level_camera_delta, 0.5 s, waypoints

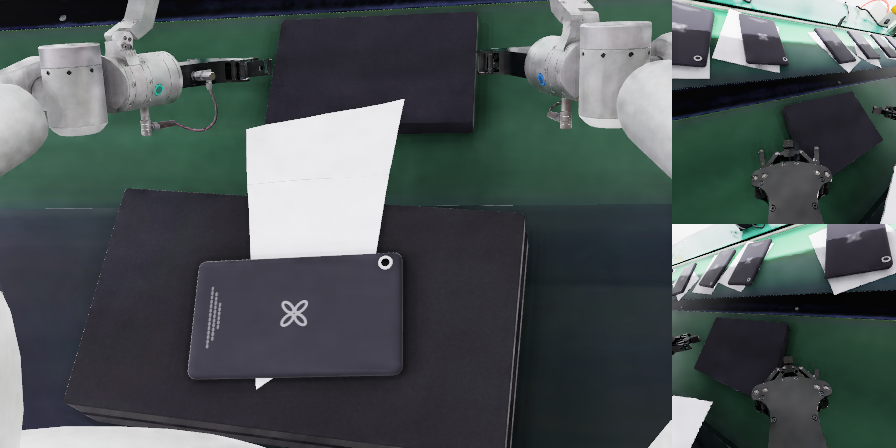R 26 821 642, -36 66 65, 93 32 19, 0. L -266 822 674, 49 67 56, 87 -31 -38, 0. Camera 859, -17 87 47, 98 19 0

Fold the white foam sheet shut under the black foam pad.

R489520500499501498500 L513520497500499502500
